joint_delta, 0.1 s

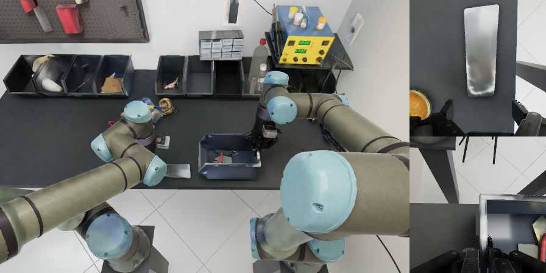R joints 88 -93 121 -100 -87 -2, 335 -169 123, -33 8 -94, 1 100 9, 10. L joints 53 -110 142 -122 -86 235, 313 259 89, 1 7 -100, -100 2 -1, 80. Camera -149 26 928, 57 1 -82, 1 -100 -1

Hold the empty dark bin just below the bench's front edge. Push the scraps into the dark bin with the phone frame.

R499504503493499499490
